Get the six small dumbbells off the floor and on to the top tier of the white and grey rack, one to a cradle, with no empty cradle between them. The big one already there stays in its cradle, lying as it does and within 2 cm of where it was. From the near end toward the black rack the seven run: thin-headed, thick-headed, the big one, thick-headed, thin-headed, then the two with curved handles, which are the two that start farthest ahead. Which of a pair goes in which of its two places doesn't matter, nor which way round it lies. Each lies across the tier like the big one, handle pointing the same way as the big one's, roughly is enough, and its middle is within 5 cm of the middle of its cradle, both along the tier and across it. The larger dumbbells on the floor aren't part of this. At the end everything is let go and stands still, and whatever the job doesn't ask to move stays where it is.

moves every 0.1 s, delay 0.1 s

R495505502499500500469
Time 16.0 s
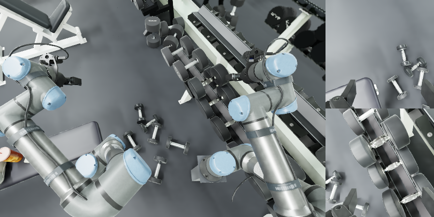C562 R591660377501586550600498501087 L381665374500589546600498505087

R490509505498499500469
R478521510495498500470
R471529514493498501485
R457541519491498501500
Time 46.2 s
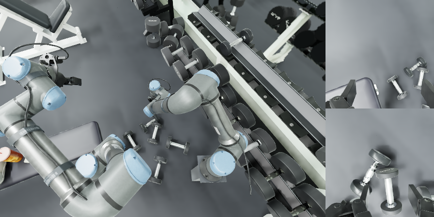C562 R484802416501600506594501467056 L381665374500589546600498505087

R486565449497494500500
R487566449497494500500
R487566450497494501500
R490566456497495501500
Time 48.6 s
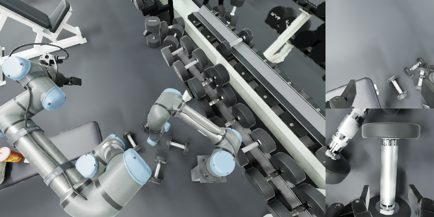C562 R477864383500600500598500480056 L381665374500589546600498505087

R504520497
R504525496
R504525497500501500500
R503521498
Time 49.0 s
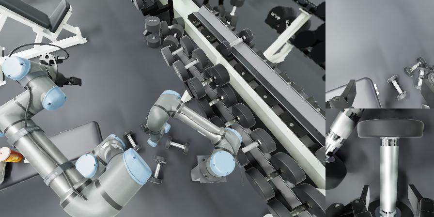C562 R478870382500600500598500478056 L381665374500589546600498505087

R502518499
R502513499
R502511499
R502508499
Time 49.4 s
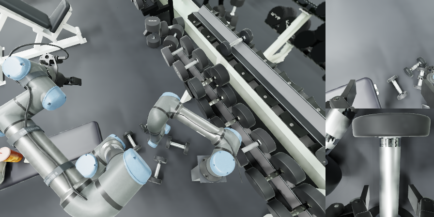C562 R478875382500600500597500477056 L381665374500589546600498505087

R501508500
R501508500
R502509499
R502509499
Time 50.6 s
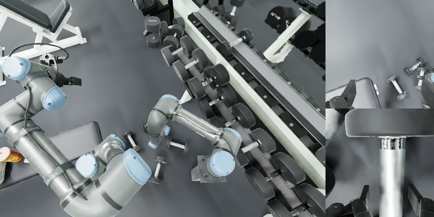C562 R478883382500600500597500477056 L381665374500589546600498505087

R501508500
R501508500
R502509499
R503509499
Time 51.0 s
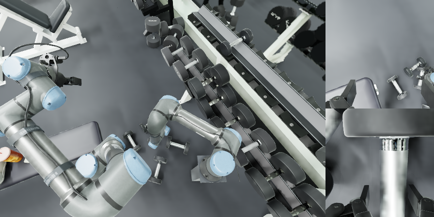C562 R478885382500600500597500477056 L381665374500589546600498505087

R503509499
R502504499
R502501499
R502497499500500500460
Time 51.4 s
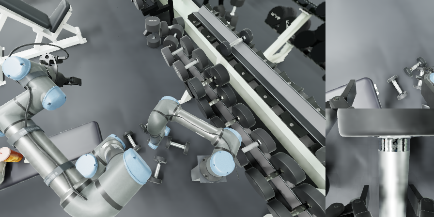C562 R478887382500600500597500477056 L381665374500589546600498505087

R500495500500500500460
R500494501500500500460
R500494501500500500461
R499489501500500500467
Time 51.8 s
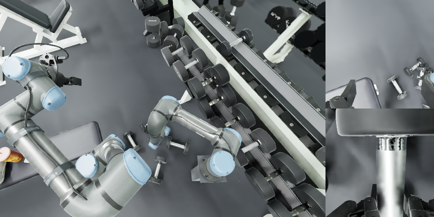C562 R479886381501600500597499477033 L381665374500589546600498505087

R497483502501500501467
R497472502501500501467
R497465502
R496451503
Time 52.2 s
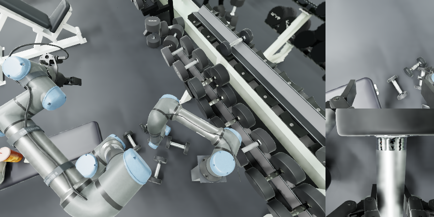C562 R479880381501600500597499477033 L381665374500589546600498505087

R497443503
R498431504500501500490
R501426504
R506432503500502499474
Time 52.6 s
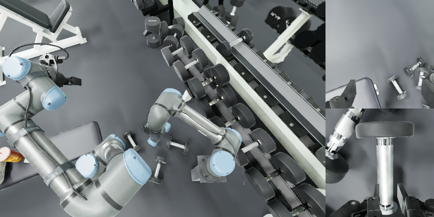C562 R478859382500600500597500477024 L381665374500589546600498505087

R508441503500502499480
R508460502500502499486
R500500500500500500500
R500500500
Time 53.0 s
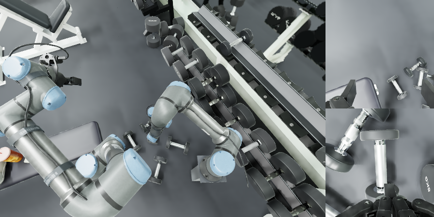C562 R480840382501600500597499475001 L381665374500589546600498505087

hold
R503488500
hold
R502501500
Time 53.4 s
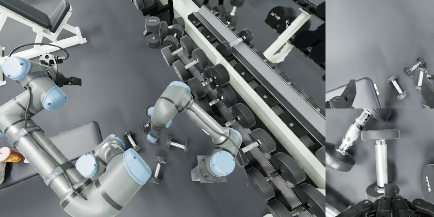C562 R480841382501600500597499476001 L381665374500589546600498505087

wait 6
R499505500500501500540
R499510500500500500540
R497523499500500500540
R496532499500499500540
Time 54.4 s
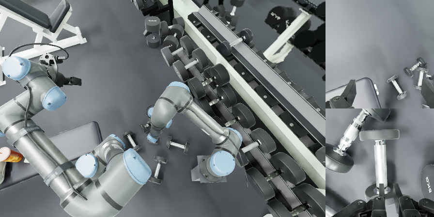C562 R480843382501600500597499475020 L381665374500589546600498505087

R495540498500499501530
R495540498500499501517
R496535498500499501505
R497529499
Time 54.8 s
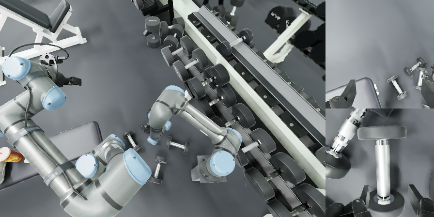C562 R479856382500600500597500476056 L381665374500589546600498505087

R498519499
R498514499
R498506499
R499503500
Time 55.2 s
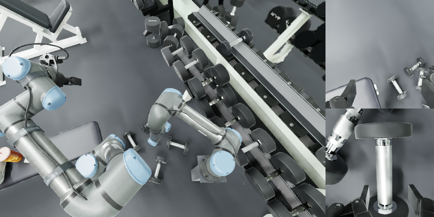C562 R479863382500600500597500477056 L381665374500589546600498505087

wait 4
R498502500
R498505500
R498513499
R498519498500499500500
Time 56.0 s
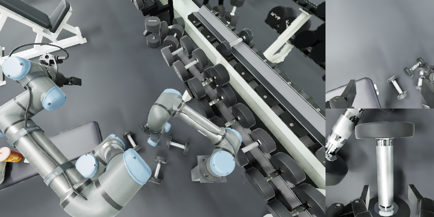C562 R478865382500600500597500477056 L381665374500589546600498505087

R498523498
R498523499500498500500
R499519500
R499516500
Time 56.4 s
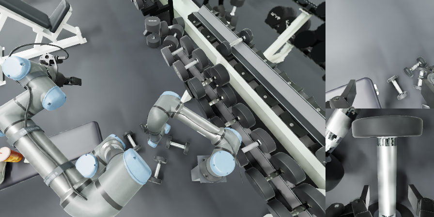C562 R478873381500600500598500478056 L381665374500589546600498505087

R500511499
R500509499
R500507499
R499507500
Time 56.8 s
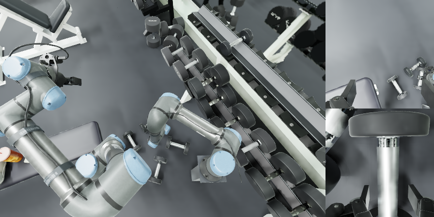C562 R478877381500600500598500478056 L381665374500589546600498505087

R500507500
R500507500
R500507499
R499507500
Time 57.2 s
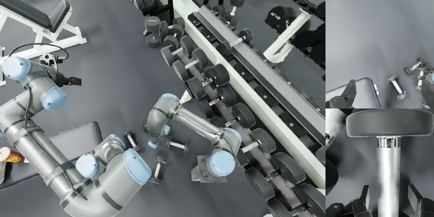C562 R478879381500600500598500478056 L381665374500589546600498505087

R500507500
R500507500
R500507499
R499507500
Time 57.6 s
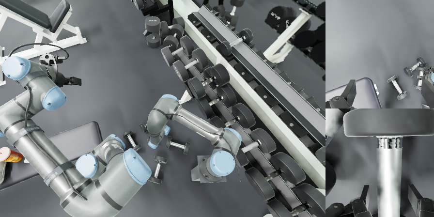C562 R478882381500600500598500478056 L381665374500589546600498505087

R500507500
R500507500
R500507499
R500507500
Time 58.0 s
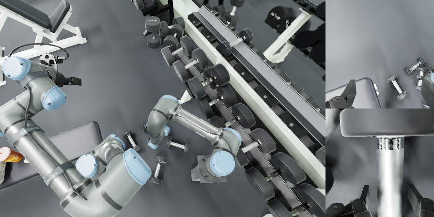C562 R478884381500600500598500478056 L381665374500589546600498505087

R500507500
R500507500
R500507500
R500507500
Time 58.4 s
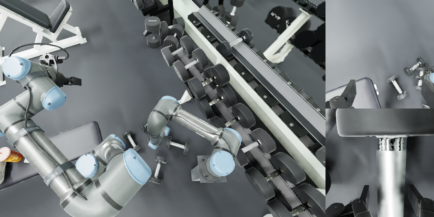C562 R478887381500600500598500478056 L381665374500589546600498505087

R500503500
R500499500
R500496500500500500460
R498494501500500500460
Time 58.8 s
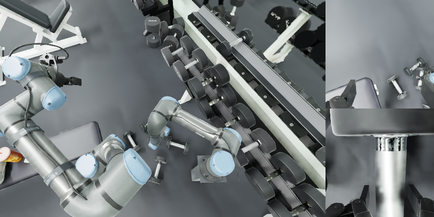C562 R478888381500600500598500478055 L381665374500589546600498505087

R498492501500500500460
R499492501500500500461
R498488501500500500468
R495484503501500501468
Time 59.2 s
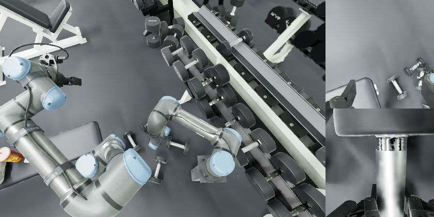C562 R479887380501600499598499478033 L381665374500589546600498505087

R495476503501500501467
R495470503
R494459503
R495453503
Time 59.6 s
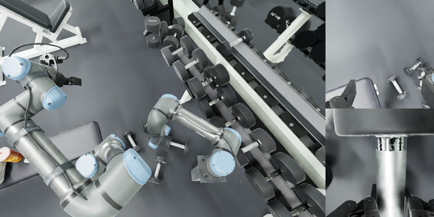C562 R479879381501600499598499478033 L381665374500589546600498505087

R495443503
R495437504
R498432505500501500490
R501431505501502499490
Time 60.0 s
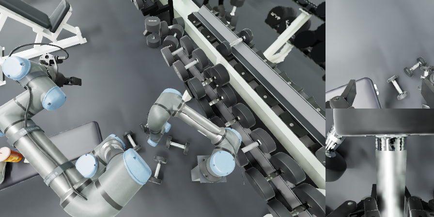C562 R479860381501600499598499478033 L381665374500589546600498505087

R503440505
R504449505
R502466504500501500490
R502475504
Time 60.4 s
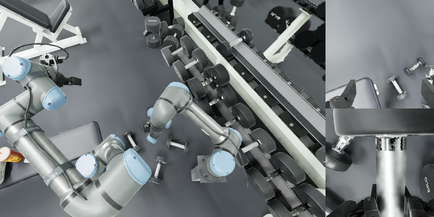C562 R481841381503600500597497477033 L381665374500589546600498505087

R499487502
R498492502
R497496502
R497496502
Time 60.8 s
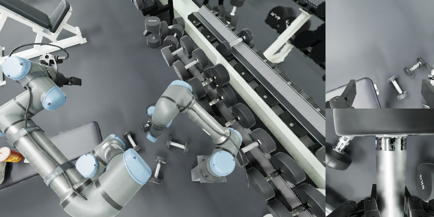C562 R482837382503600499597497476033 L381665374500589546600498505087

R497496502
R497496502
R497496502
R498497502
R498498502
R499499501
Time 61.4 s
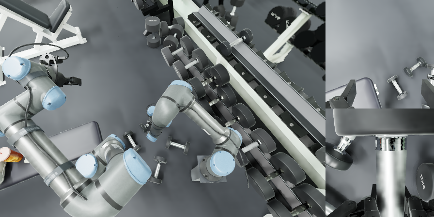C562 R481837382503600499597497476033 L381665374500589546600498505087

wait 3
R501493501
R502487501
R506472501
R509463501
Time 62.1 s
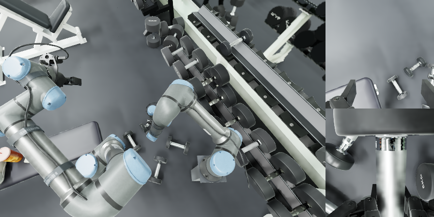C562 R481833383502600500597498476033 L381665374500589546600498505087

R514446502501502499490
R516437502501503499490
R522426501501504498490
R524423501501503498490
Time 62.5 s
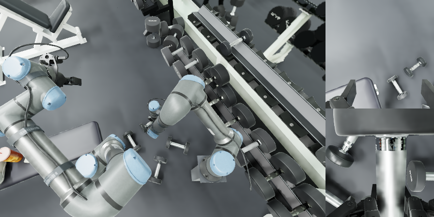C562 R486814383503600500596497474033 L381665374500589546600498505087

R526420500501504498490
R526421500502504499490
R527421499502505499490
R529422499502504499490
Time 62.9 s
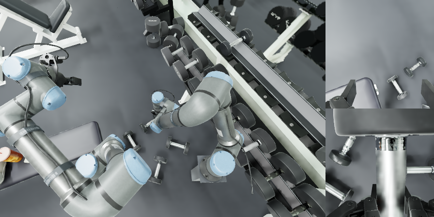C562 R495786383505600502595496469033 L381665374500589546600498505087

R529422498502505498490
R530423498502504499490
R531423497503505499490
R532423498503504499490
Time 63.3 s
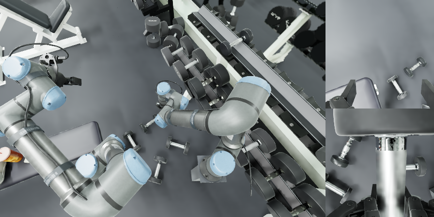C562 R505758382507600504593495464033 L381665374500589546600498505087

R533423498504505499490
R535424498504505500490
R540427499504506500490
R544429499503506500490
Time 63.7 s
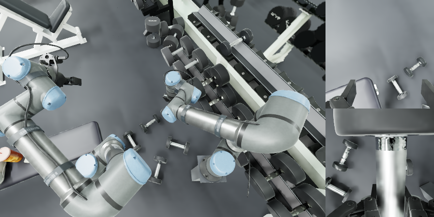C562 R518730381508599508591497458033 L381665374500589546600498505087

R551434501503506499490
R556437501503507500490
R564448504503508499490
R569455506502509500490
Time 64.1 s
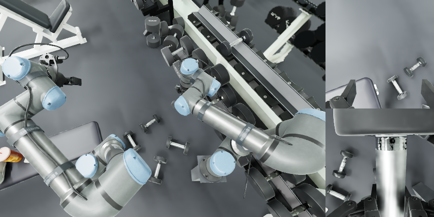C562 R536707381509599511587498450033 L381665374500589546600498505087

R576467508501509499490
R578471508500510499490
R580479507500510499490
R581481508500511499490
